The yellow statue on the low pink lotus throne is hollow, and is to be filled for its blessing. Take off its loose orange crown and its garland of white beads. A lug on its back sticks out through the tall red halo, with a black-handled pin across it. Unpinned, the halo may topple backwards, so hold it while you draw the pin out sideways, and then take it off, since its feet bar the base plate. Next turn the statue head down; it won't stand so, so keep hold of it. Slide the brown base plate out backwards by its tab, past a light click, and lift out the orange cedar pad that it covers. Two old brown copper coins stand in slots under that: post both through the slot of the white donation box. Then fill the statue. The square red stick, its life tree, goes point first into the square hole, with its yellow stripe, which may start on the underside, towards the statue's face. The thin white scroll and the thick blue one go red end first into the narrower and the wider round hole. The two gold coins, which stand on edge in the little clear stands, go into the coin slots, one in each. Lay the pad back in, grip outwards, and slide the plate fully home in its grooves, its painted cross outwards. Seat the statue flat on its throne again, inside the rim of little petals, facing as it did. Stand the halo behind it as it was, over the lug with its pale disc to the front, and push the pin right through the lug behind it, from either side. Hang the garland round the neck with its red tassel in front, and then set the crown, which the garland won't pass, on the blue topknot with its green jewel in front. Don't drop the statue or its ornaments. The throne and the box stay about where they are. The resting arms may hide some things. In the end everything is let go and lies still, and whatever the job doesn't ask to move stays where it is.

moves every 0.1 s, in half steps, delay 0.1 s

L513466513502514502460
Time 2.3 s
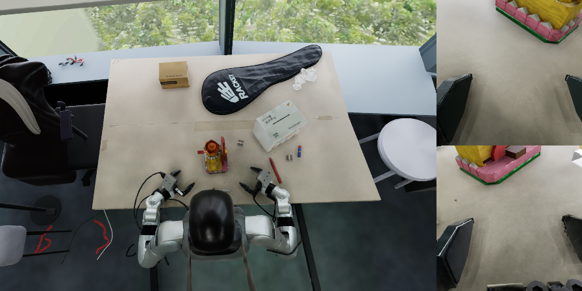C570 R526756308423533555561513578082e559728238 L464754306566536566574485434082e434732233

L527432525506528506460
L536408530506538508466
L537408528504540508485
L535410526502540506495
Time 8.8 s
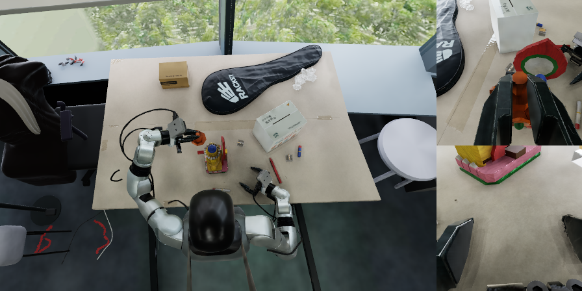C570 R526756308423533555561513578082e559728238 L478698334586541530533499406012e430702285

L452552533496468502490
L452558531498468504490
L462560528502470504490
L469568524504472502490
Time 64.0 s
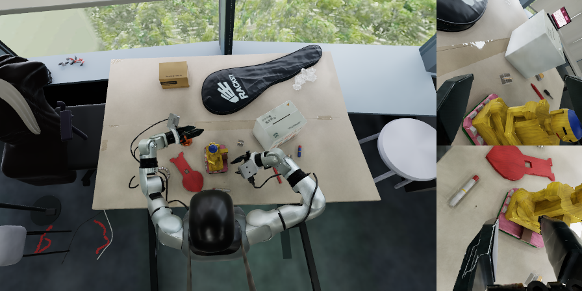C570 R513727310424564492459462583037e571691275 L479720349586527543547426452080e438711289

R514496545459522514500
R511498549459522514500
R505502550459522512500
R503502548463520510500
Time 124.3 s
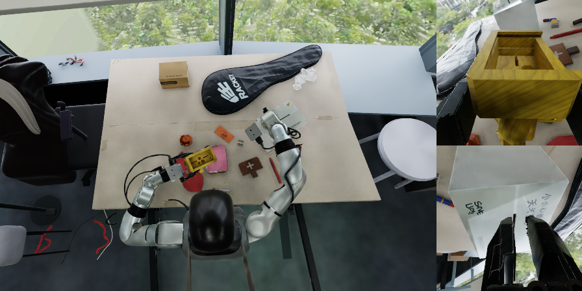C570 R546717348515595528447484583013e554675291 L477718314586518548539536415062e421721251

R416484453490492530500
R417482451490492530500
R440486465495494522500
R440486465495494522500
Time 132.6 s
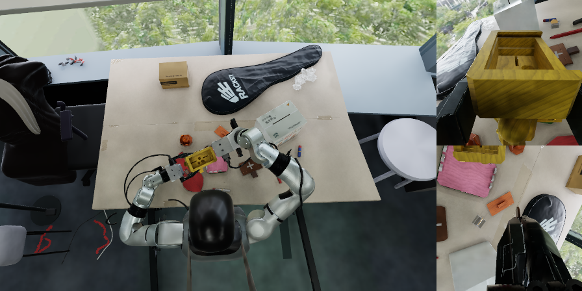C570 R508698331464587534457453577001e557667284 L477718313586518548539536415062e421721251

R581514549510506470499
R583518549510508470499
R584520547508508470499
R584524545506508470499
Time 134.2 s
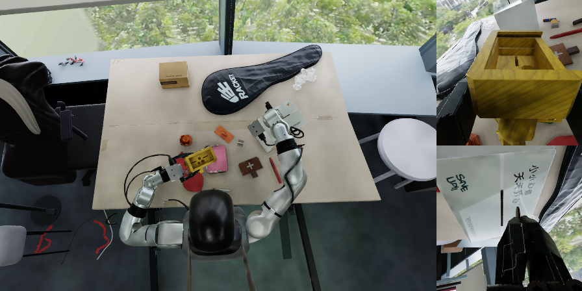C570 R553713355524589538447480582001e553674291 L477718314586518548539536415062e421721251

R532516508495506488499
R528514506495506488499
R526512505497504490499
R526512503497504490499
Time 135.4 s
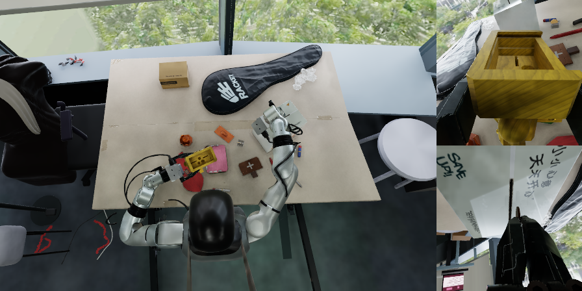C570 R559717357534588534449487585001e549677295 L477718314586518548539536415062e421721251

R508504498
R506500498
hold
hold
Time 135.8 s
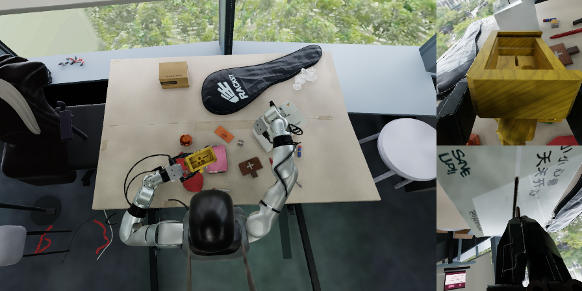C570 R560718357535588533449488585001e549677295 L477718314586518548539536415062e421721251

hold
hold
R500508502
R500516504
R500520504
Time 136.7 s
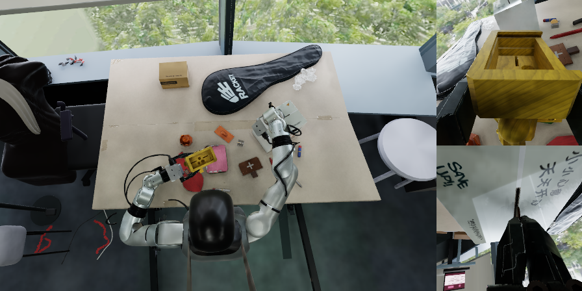C570 R560721357535588533449488585001e549679296 L477718314586518548539536415062e421721251

R502504498
R500510500
R498512502
R498516502
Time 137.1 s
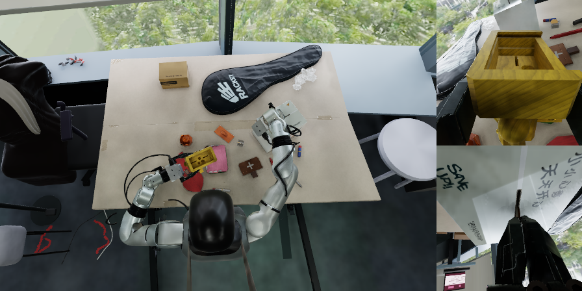C570 R560722357535588533449488585001e549679296 L477718314586518548539536415062e421721251

R496516502
R496512502
R498508502
R498504502
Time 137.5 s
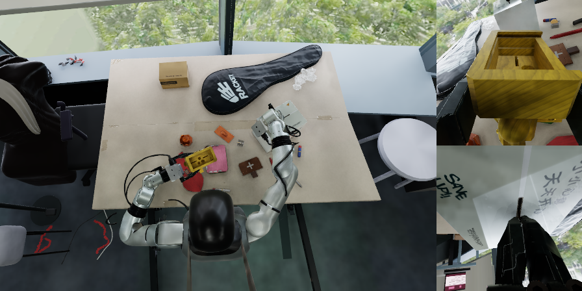C570 R560723357535588533449488585001e549680296 L477718314586518548539536415062e421721251

hold
hold
hold
R500502500500498500514
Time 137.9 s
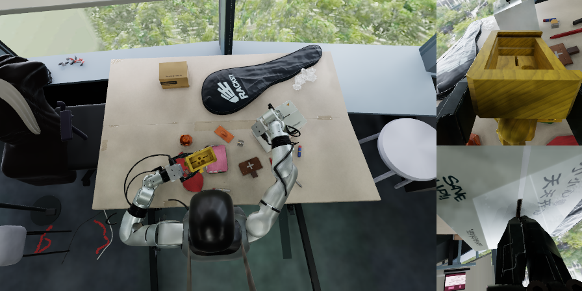C570 R560724357535588533449488585001e549680296 L477718314586518548539536415062e421721251

R500502500500498500513
R500502500500498500509
hold
hold
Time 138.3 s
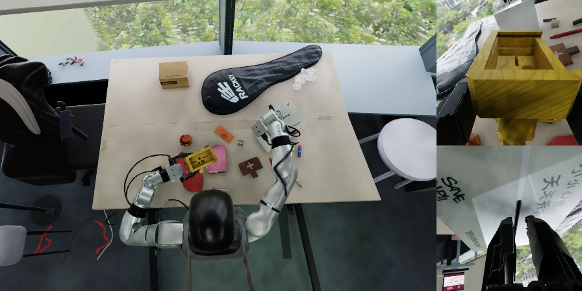C570 R560724358535587533449488585012e549680296 L477718314586518548539536415062e421721251

hold
R502476496
R502450494
R493454490507504514512
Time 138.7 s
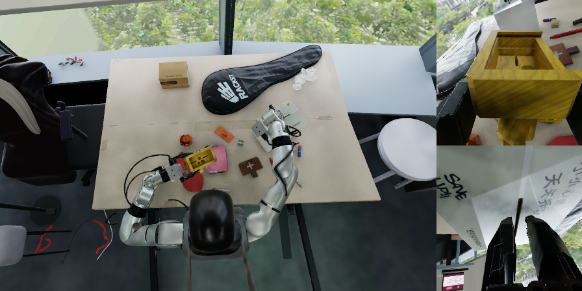C570 R560721357536587533448489585012e551679295 L477718314586518548539536415062e421721251

R481476485512506529512
R469494480516506539507
R453496485520502541500
R451494485520504541500
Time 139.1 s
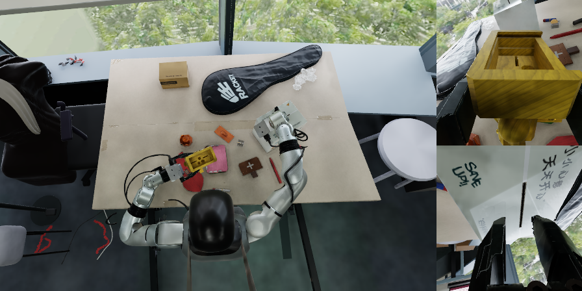C570 R559719353522590539456474586024e557676289 L477718314586518548539536415062e421721251

R451494485520504541500
R455494486520504541500
R455496484520502541500
R459494486518504539500
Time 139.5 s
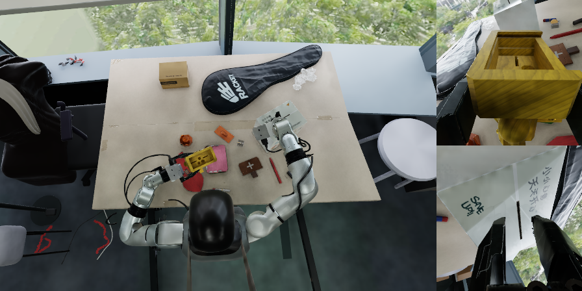C570 R554718350503587548468455583024e563676282 L477718314586518548539536415062e421721251

R459494488516502535500
R464492490512502529500
R474494495509500519500
R478492495509500517500
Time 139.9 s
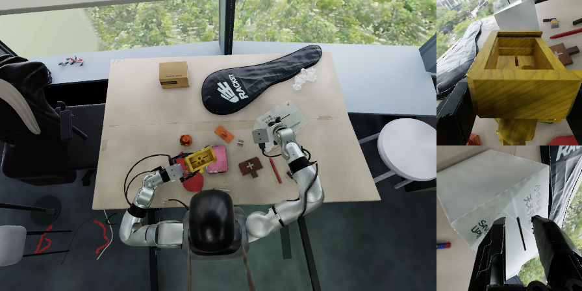C570 R549718348490583555479444580024e567677277 L477718314586518548539536415062e421721251

R478494495509502519500
R476492493511502523500
R476494493511502523500
R480492495507500514500
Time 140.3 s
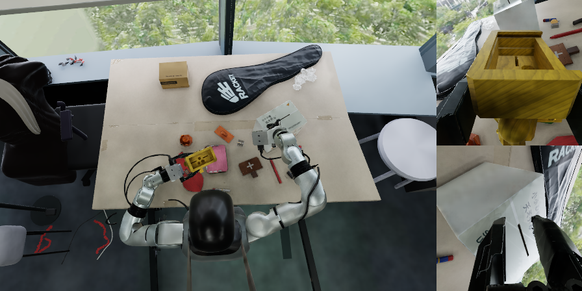C570 R547718346483579559487439578024e568677275 L477718314586518548539536415062e421721251

R484494499504498508500
R490492503
R490492503
R492492504
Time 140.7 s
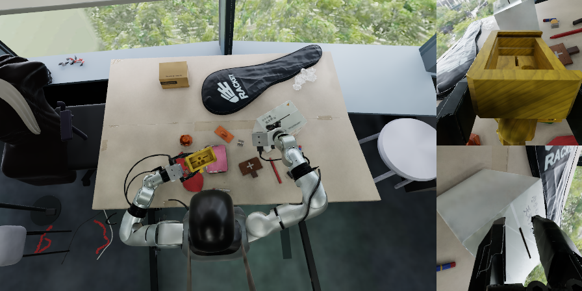C570 R547718346482578560488438578024e569677274 L477718314586518548539536415062e421721251

R492494502
R494496502
R496498502
hold
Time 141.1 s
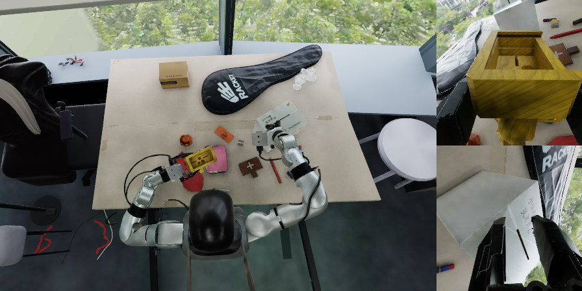C570 R546718346481578560488437577024e569677274 L477718314586518548539536415062e421721251

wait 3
R500502500e500500500
R494506500498498500500e500502502
R484512497496496502500e500504506
R476518495494492504500e497508510
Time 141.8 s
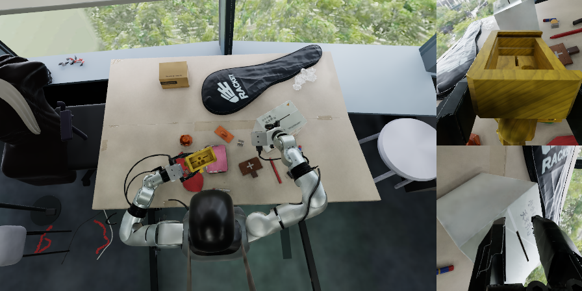C570 R544719346480578559487438578024e569678275 L477718314586518548539536415062e421721251

R466522492492490506500e497512512
R457528490489486509500e497516516
R447532487489484511500e497520518
R441534485487482515500e497524518
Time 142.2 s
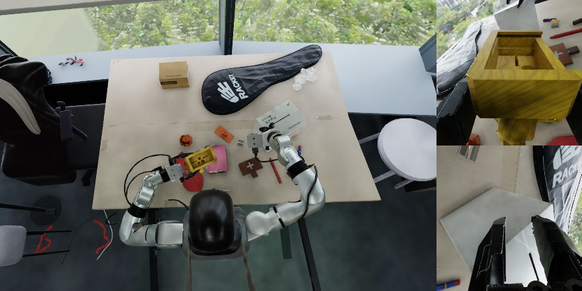C570 R538725344473581552485443581024e568681277 L477718314586518548539536415062e421721251

R437536481487482517500e497528518
R431536476485482521500e497534516
R432536470485484525500e499540514
R426534466484484531500e499546510
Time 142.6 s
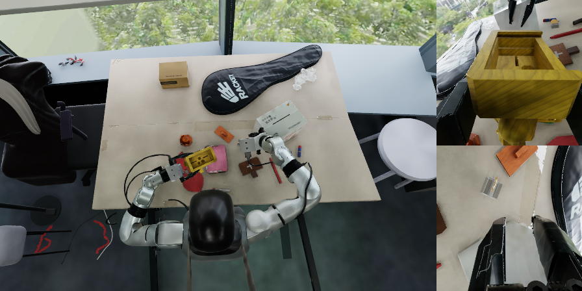C570 R527735340459582539484451586024e568688280 L477718314586518548539536415062e421721251

R426528464484486535500e500550506
R426524460484488539500e500556502
R432514460484492541500e500558494
R440510461484496543500e501562486
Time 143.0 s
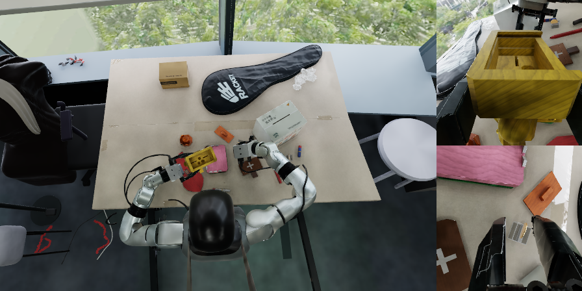C570 R515743332439575526489461591024e568698280 L477718314586518548539536415062e421721251

R448500463485500547500e501564478
R460498466485506547500e502564468
R471490472487512547500e502562460
R485486475487516547500e501560450
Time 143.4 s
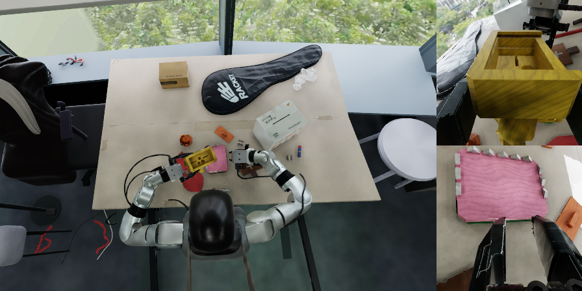C570 R508746324420556522508474596024e568712273 L477718314586518548539536415062e421721251

R503486480487522547500e499556442
R519486485490528545500e498550434
R537488488492534540500e496544426
R555490491494540534500e494534422
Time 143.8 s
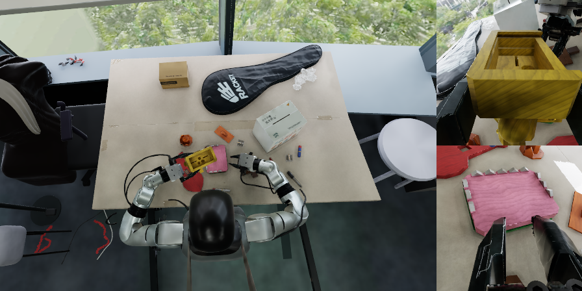C570 R511747322414539532530487595024e567720263 L477718314586518548539536415062e421721251

R567494486494542530500e492526417
R575496480495542526500e490518417
R586500475495544520500e487510415
R592500469497544514500e484502417
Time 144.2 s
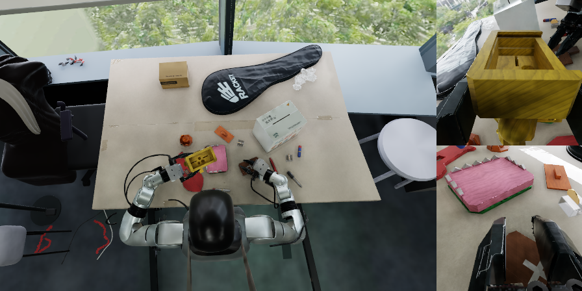C570 R526750319422529556558501581024e565724248 L477718314586518548539536415062e421721251

R596502461498544508500e482494419
R597500455498542504500e482488423
R593500447496540500500e480482427
R589496443496538498500e480478433
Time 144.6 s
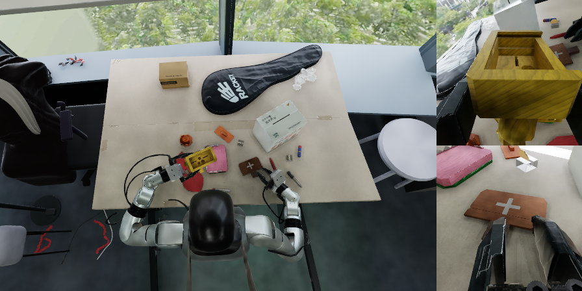C570 R546753311441531575580507560024e562723234 L477718314586518548539536415062e421721251

R581492442496534494500e481474439
R571488444496528492500e481474447
R561488445496524492500e482474455
R549488451496520492500e484476461
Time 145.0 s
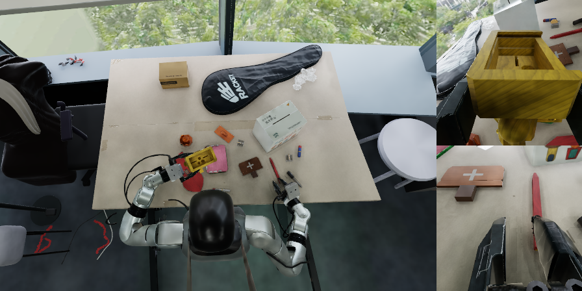C570 R562754301461536585592505540024e558720224 L477718314586518548539536415062e421721251

R536488460496514492500e488478469
R524488469496510494500e489482477
R511490481e493488486
R499492490e496492492
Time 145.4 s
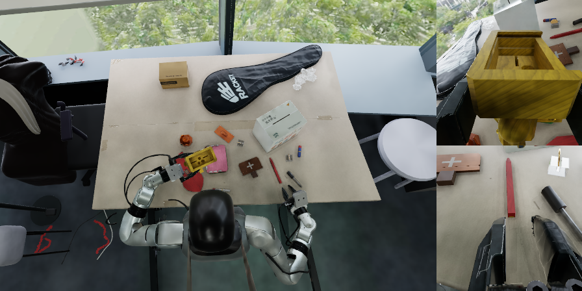C570 R569752296471539587595502531024e556718220 L477718314586518548539536415062e421721251

R492496494
R490498493
R488500493
R490500495
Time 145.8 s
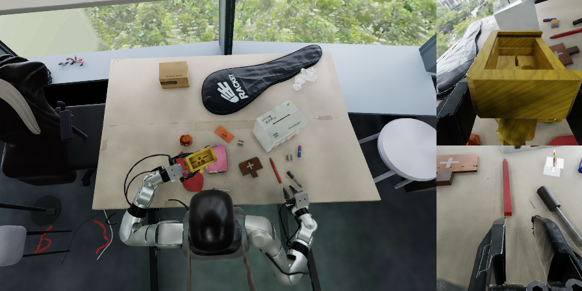C570 R569752295471539587595502530024e556717220 L477718314586518548539536415062e421721251

R488500495
R490498497
R492498498
R494500500
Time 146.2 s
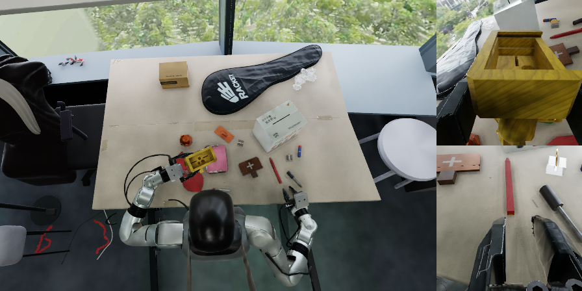C570 R568752295470540587595502532024e556717219 L477718314586518548539536415062e421721251

hold
hold
hold
hold
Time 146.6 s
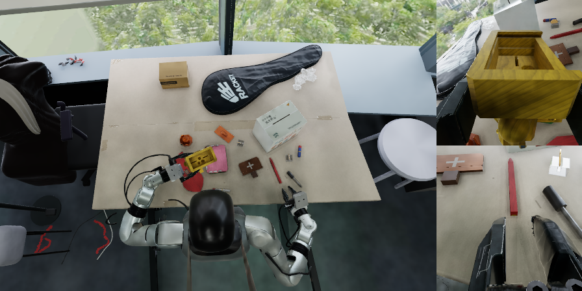C570 R568752295469540587595503532024e556718220 L477718314586518548539536415062e421721251

R493514522
R484530543500502498500
R481538547
R486538537
R493530524
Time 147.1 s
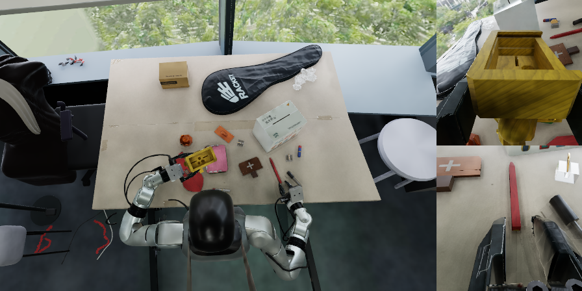C570 R565756302470539587595501532024e557721223 L477718314586518548539536415062e421721251

R495524518
R498516508
R498510504
R498506502
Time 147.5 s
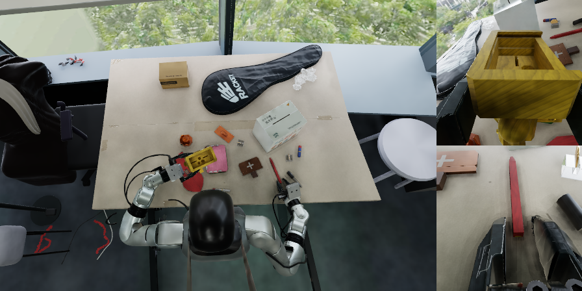C570 R564758304470540587595502532024e557723226 L477718314586518548539536415062e421721251

hold
R500502502500500500476
R500502502500500500476
R500502500500500500488
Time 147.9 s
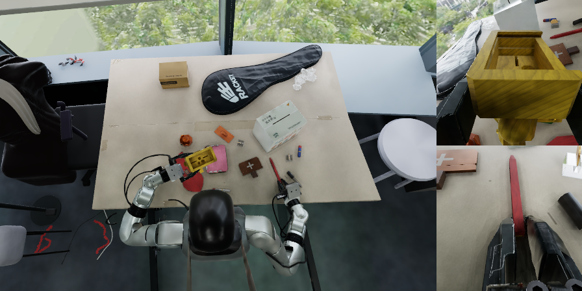C570 R564759305470540587595502532008e557723226 L477718314586518548539536415062e421721251

R500500500500500500492
R500500500500500500492
R500500500500500500492
R500484500
R500466500
R500434500
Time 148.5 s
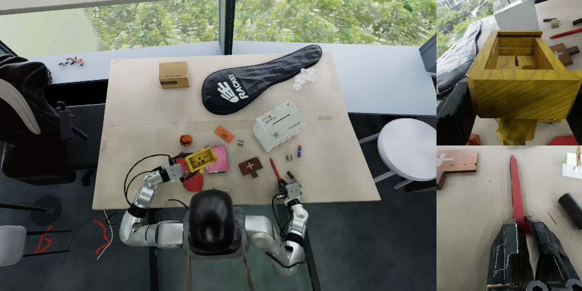C570 R564758304470541586595502532008e557722225 L477718314586518548539536415062e421721251

R500410504
R498432506
R498464506
R502488504
